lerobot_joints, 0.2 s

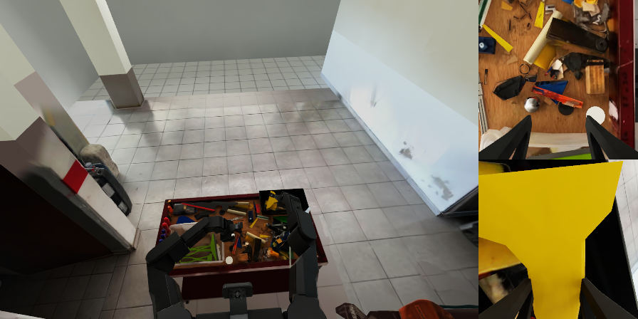R joints -70 17 61 -11 1 41 14, 701 -322 68, 54 -1 -84, 77 -41 49, 42. L joints 59 -25 -69 83 65 -37 -69, 443 19 141, 0 -43 -90, -100 -1 1, 55. Camera -45 -11 1264, 70 -3 -72, -6 -100 -2
{"right_j1.pos": -69.6, "right_j2.pos": 16.6, "right_j3.pos": 61.1, "right_j4.pos": -11.2, "right_j5.pos": 1.4, "right_j6.pos": 40.9, "right_j7.pos": 13.5, "right_grip.pos": 42, "left_j1.pos": 59.5, "left_j2.pos": -24.8, "left_j3.pos": -68.8, "left_j4.pos": 82.7, "left_j5.pos": 64.6, "left_j6.pos": -37.5, "left_j7.pos": -68.7, "left_grip.pos": 55}

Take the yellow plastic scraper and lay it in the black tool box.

{"right_j1.pos": -69.6, "right_j2.pos": 16.4, "right_j3.pos": 61.4, "right_j4.pos": -10.6, "right_j5.pos": 1.6, "right_j6.pos": 41.0, "right_j7.pos": 13.5, "right_grip.pos": 30, "left_j1.pos": 59.4, "left_j2.pos": -24.9, "left_j3.pos": -68.7, "left_j4.pos": 82.9, "left_j5.pos": 64.5, "left_j6.pos": -37.3, "left_j7.pos": -68.6, "left_grip.pos": 56}
